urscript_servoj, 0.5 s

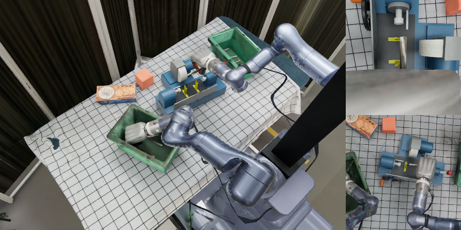R joints 88 -85 34 -90 27 89 -81, 508 -105 198, 15 15 -98, 98 -17 12, 8, tips -10 98 110, -28 108 139, -27 72 89, -41 85 76, -54 84 63. L joints -82 -98 -9 -61 -50 75 35, 487 269 44, 30 -31 -90, 60 79 -7, 9, tips -1 102 105, 17 116 133, 22 85 85, 38 88 75, 62 88 84. Camera -26 490 1081, 41 -34 -85, -63 -77 0
servoj([1.5375, -1.4815, 0.5981, -1.5781, 0.4777, 1.5556, -1.4139]) # right
rq_move(234) # right
set_thumb([-0.010, 0.098, 0.110]) # right
set_index([-0.028, 0.108, 0.139]) # right
set_middle([-0.027, 0.072, 0.089]) # right
set_ring([-0.041, 0.085, 0.076]) # right
set_little([-0.054, 0.084, 0.063]) # right
servoj([-1.4395, -1.7137, -0.1557, -1.0581, -0.8758, 1.3058, 0.6169]) # left
rq_move(231) # left
set_thumb([-0.001, 0.102, 0.105]) # left
set_index([0.017, 0.116, 0.133]) # left
set_middle([0.022, 0.085, 0.085]) # left
set_ring([0.038, 0.088, 0.075]) # left
set_little([0.062, 0.088, 0.084]) # left

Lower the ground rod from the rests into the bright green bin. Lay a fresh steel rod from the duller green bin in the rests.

servoj([1.4261, -1.3610, 0.5929, -1.6453, 0.4685, 1.4651, -1.4360]) # right
rq_move(255) # right
set_thumb([-0.010, 0.098, 0.111]) # right
set_index([-0.028, 0.109, 0.139]) # right
servoj([-1.4752, -1.5794, -0.1886, -1.2253, -0.9152, 1.3720, 0.6156]) # left
rq_move(255) # left
set_thumb([-0.001, 0.102, 0.106]) # left
